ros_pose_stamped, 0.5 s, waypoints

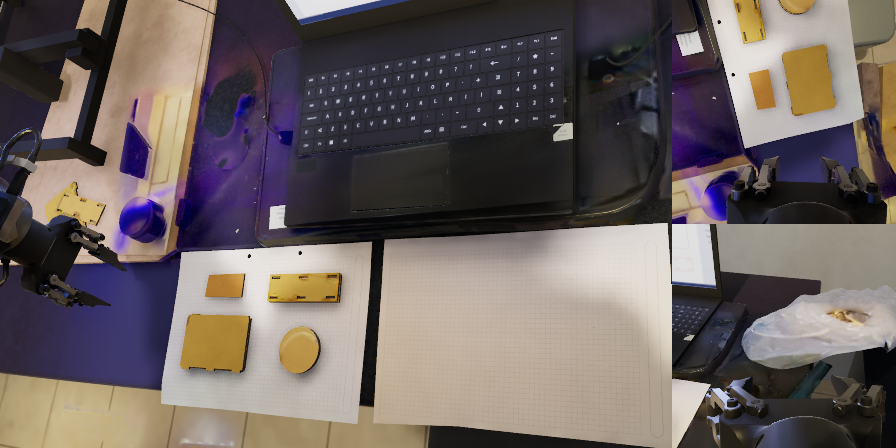R 296 -342 177, 78 20 -59, 25 -97 1, 89. L 255 460 125, -12 8 -99, -98 14 13, 46. Camera 150 -208 716, 26 50 -83, 15 -87 -48
right_pose: {position: {x: 0.2962, y: -0.3418, z: 0.1772}, orientation: {x: -0.884, y: -0.118, z: -0.450, w: 0.051}}
right_gripper: {position: 0.0894}
left_pose: {position: {x: 0.2546, y: 0.4599, z: 0.1254}, orientation: {x: 0.652, y: -0.755, z: -0.071, w: 0.020}}
left_gripper: {position: 0.0465}

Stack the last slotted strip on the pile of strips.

left_pose: {position: {x: 0.2755, y: 0.4855, z: 0.1455}, orientation: {x: 0.641, y: -0.763, z: -0.077, w: 0.021}}
